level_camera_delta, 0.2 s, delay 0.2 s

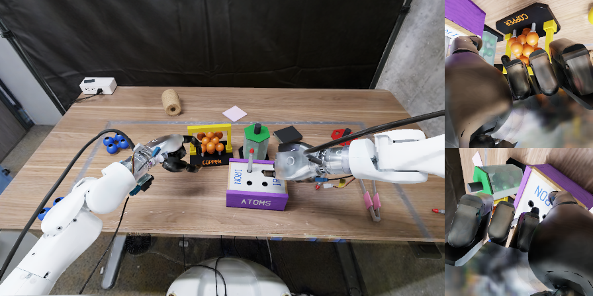R 163 519 382, 12 87 48, 93 8 -36, 24, tips -21 -143 240, -20 -178 240, -3 -138 146, 20 -138 142, 36 -148 131. L -74 516 438, 64 75 16, -8 -14 99, 38, tips -32 143 230, -32 189 231, -6 148 137, 11 154 131, 27 162 117. Camera 631, -1 73 68, 100 1 0

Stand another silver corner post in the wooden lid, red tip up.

R550516518471517507503t500499500i500501500m500500500 L500500500500500500503t500500500i500499500m500500500r500500500
